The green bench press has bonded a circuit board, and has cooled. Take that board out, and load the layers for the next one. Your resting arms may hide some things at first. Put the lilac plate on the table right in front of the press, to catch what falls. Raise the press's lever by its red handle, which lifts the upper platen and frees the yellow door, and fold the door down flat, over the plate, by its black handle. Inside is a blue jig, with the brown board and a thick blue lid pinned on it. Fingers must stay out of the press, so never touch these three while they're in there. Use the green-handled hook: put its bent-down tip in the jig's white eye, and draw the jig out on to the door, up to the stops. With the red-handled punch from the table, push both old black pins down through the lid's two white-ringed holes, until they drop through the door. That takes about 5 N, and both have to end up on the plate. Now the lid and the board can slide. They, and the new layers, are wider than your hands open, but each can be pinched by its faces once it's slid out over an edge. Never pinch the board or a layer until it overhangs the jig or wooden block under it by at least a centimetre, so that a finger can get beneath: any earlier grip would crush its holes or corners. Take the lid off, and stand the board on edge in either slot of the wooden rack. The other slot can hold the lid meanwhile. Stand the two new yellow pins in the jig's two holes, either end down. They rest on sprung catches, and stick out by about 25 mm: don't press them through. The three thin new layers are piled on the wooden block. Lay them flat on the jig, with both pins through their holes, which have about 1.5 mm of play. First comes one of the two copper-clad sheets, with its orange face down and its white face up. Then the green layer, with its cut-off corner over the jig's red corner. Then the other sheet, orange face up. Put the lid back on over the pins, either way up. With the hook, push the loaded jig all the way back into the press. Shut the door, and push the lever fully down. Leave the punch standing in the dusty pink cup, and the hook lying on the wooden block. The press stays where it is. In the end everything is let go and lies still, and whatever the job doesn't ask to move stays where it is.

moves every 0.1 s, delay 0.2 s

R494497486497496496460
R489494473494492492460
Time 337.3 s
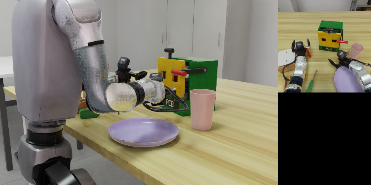C513 R515554477515535593401513511084e481533396 L497537533563487576423493563084e435531469

R488491473494492491460
R486491474495491490472
R485495469494490489485
R488496473494491490500
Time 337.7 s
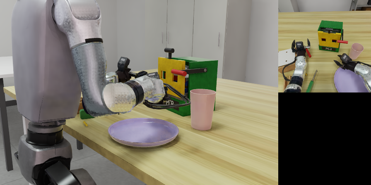C513 R512553468511540591402521502032e481532388 L497537533563487576423493563084e435531469

R488494474495491490500
R487495469494490489500
R490497471495492490500
R490495473495491489500
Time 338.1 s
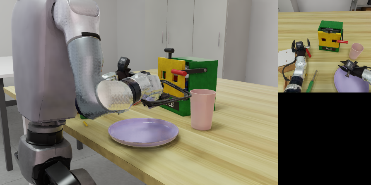C513 R507553457505547588406531489023e479528378 L497537533563487576423493563084e435531469

R489496469494491489500
R491497471494492490500
R491496472495492489500
R490497468494491488500
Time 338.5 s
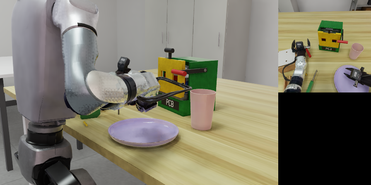C513 R502553445501554584412540475023e477522368 L497537533563487576423493563084e435531469

R491498471494492489500
R492496472495491489500
R491497468494490488500
R492499470494492489500
